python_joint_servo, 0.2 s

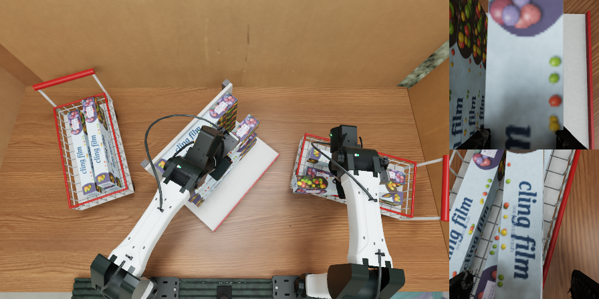R joints -6 100 93 -81 31 82, 310 -374 208, -3 -52 -86, -100 -1 3, 64. L joints -28 103 94 -50 6 11, 390 12 208, 41 -34 -85, -66 -75 -2, 37. Camera 151 2 988, 32 0 -95, -1 -100 0
right.servo_j([-0.100, 1.751, 1.623, -1.415, 0.544, 1.428])
right.gripper.move(0.064)
left.servo_j([-0.496, 1.794, 1.644, -0.867, 0.104, 0.185])
left.gripper.move(0.037)

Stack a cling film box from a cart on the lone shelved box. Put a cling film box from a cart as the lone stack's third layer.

right.servo_j([-0.125, 1.775, 1.630, -1.414, 0.537, 1.439])
right.gripper.move(0.063)
left.servo_j([-0.511, 1.848, 1.623, -0.842, 0.094, 0.174])
left.gripper.move(0.000)
